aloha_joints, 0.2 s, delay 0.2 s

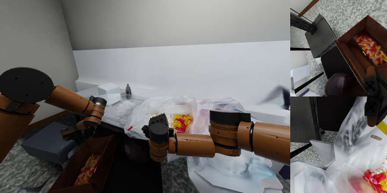R joints -16 104 17 -51 -20 90 65, 672 -86 28, 4 -21 -98, -77 62 -17, 62, tips -94 -72 151, -112 -136 154, -87 -153 152, -37 -90 43, -19 -109 34. L joints -49 90 -114 92 -114 -85 50, 612 431 17, -10 -37 -92, -19 92 -34, 61, tips -96 72 151, -110 134 156, -86 153 152, -37 90 42, -19 109 34. Torso joints 316. Base. Camera 84 -3 570, 93 2 -38, 2 -100 0
[-0.859, 1.580, -1.997, 1.613, -1.990, -1.492, 0.871, 0.40, -0.096, 0.072, 0.151, -0.110, 0.134, 0.156, -0.086, 0.153, 0.152, -0.037, 0.090, 0.042, -0.019, 0.109, 0.034, -0.272, 1.807, 0.292, -0.886, -0.349, 1.576, 1.143, 0.41, -0.094, -0.072, 0.151, -0.112, -0.136, 0.154, -0.087, -0.153, 0.152, -0.037, -0.090, 0.043, -0.019, -0.109, 0.034, 0.316, 0.000, 0.000, 0.000]

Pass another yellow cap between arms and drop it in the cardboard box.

[-0.859, 1.580, -1.997, 1.613, -1.990, -1.492, 0.871, 0.40, -0.097, 0.073, 0.150, -0.110, 0.135, 0.156, -0.086, 0.153, 0.152, -0.037, 0.091, 0.042, -0.019, 0.109, 0.034, -0.321, 1.799, 0.336, -0.901, -0.417, 1.563, 1.130, 0.32, -0.094, -0.074, 0.149, -0.105, -0.127, 0.153, -0.078, -0.140, 0.150, -0.038, -0.091, 0.042, -0.019, -0.109, 0.034, 0.316, 0.000, 0.000, 0.000]
